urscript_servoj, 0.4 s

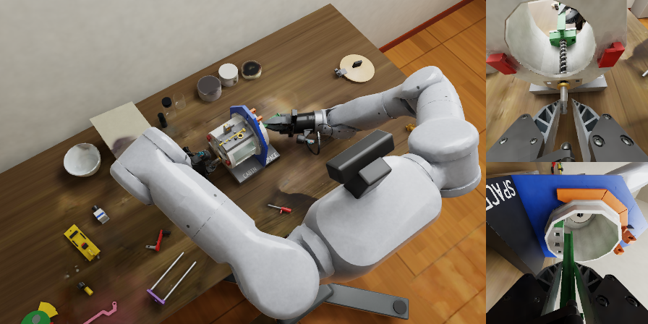R joints -40 -42 -24 -68 -33 -13 -60, 429 -117 100, 55 84 -2, 0 2 100, 16. L joints 167 74 -95 -84 -85 -35 -16, 416 103 69, 11 -64 -76, -99 -3 -12, 17. Camera -34 286 1134, 35 -23 -91, -56 -83 0
servoj([-0.6909, -0.7275, -0.4122, -1.1891, -0.5810, -0.2187, -1.0424]) # right
rq_move(206) # right
servoj([2.9224, 1.2889, -1.6603, -1.4622, -1.4870, -0.6185, -0.2790]) # left
rq_move(201) # left

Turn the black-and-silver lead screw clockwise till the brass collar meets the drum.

servoj([-0.6909, -0.7281, -0.4118, -1.1900, -0.5811, -0.2187, -1.0419]) # right
rq_move(255) # right
servoj([3.0036, 1.2546, -1.7663, -1.2207, -1.7401, -0.4883, -0.7709]) # left
rq_move(255) # left
